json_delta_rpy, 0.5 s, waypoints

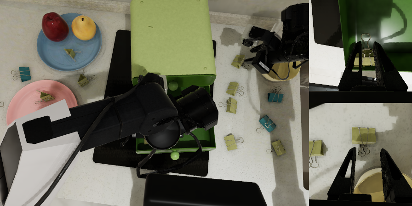R 540 -215 62, 29 34 -89, 89 -43 13, 30. L 288 54 175, 24 10 -97, 11 -99 -8, 15. Camera 170 40 760, 28 2 -96, 9 -100 0

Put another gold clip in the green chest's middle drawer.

{"right": {"position": {"x": 2.6, "y": 1.5, "z": -36.9}, "rotation": {"roll": -0.1, "pitch": 0.5, "yaw": -0.1}, "grip": 0.00}, "left": {"position": {"x": -3.7, "y": 0.5, "z": -58.2}, "rotation": {"roll": 0.2, "pitch": 2.8, "yaw": -2.4}, "grip": 0.09}}
